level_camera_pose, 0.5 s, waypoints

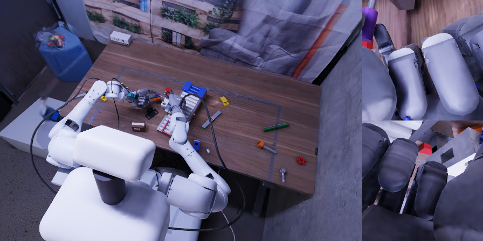R -82 1135 792, -34 88 34, -50 13 -86, 59, tips -56 -130 242, -55 -205 242, -19 -135 144, 4 -133 146, 21 -137 140. L -140 1127 849, 100 7 0, -7 100 -3, 11, tips -76 156 213, -77 177 215, -35 142 114, -14 142 110, 7 145 107. Camera 1221, 0 86 51, 100 0 0
R480784448466588534450513414059t500500500i500500500m500500500r500500500l500500500 L465782462600507500493600497011t500500500i500500500m500500500r500500500l500500500

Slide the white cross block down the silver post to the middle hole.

R480784448466588534450513414015 L466782462600507500493600497000
